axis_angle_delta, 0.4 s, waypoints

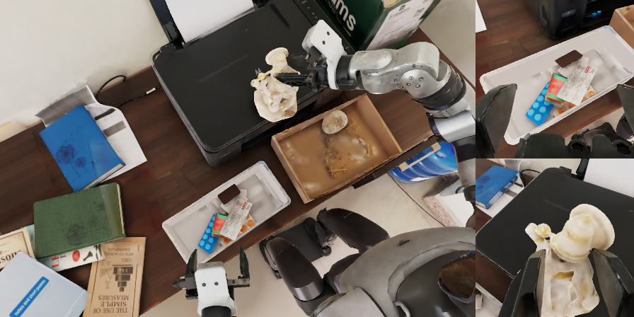R 423 10 278, 66 55 -51, 63 -77 -2, 37. L 168 274 180, 76 -32 -57, -37 -93 3, 81. Camera 165 225 763, 26 -11 -96, -42 -91 -1

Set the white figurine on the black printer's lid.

right position: 2.2 1.2 -0.1; rotation: -0.32 -0.22 -0.92 2.8; gripper: 0.0
left position: 0.0 0.0 0.0
